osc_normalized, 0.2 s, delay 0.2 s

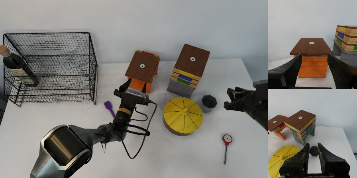R 313 -337 248, 84 10 -53, 12 -99 0, 21. L 430 -20 136, 92 -39 -5, -39 -92 0, 59. Camera 25 15 792, 50 -3 -87, -5 -100 0

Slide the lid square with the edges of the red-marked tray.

[0.000, 0.000, 0.000, 0.000, 0.000, 0.000, 0.58, -0.003, -0.003, 0.001, 0.000, 0.000, 0.000, -0.20]
